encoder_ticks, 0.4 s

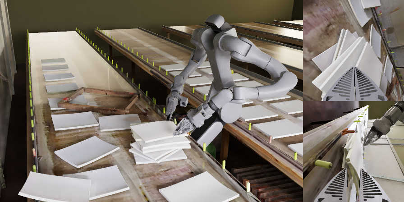R joints -118 -48 -7 -123 -74 22 -13, 286 -6 100, 54 81 -24, 14 20 97, 38. L joints 130 31 -32 -143 -119 27 36, 349 253 115, 67 -31 -67, 48 -51 72, 0. Camera 998 1694 875, -32 -88 -34, -94 34 0
702,1505,1971,646,1201,2299,1900,38,3525,2401,1688,425,692,2350,2455,0

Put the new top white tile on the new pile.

740,1504,1955,678,1200,2313,1876,31,3553,2383,1677,413,704,2359,2438,0
